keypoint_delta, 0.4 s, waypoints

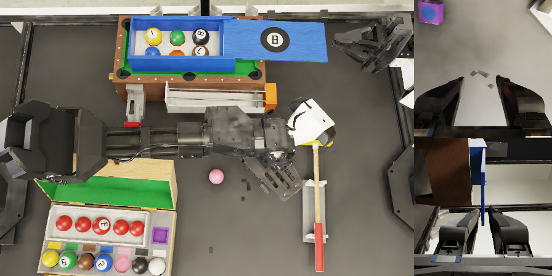R 246 628 407, -100 -6 2, 6 -100 -1, 11. L 94 729 179, 1 100 0, 60 -1 -80, 39. Camera 782, -1 95 33, 100 1 0

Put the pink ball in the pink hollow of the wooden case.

R500500500500505500500496500 L478496501495501486501501514
